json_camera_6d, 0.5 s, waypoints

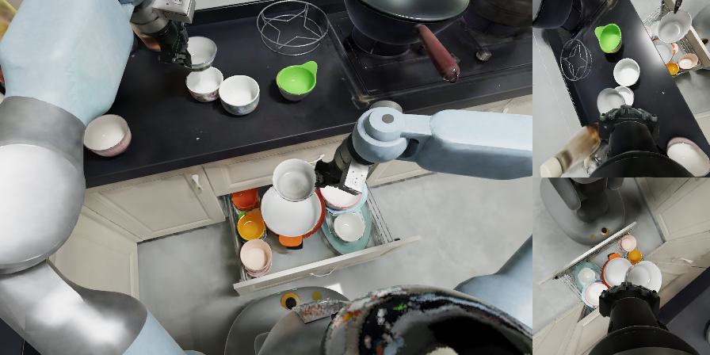R 139 23 754, -22 33 92, -92 -39 -8, 3. L -187 -275 667, 8 6 99, -22 97 -4, 3. Camera 1379, 0 -44 -90
{"right": {"position": [0.139, 0.023, 0.754], "rotation": [-0.335, 0.860, -0.384, -0.917, -0.392, -0.078], "gripper": 0.003}, "left": {"position": [-0.187, -0.275, 0.667], "rotation": [0.971, 0.218, -0.095, -0.223, 0.974, -0.044], "gripper": 0.003}}

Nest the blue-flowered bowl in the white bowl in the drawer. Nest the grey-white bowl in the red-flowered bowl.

{"right": {"position": [0.236, 0.071, 0.869], "rotation": [-0.323, 0.858, -0.399, -0.922, -0.381, -0.073], "gripper": 0.000}, "left": {"position": [-0.184, -0.280, 0.668], "rotation": [0.971, 0.219, -0.095, -0.224, 0.974, -0.041], "gripper": 0.000}}
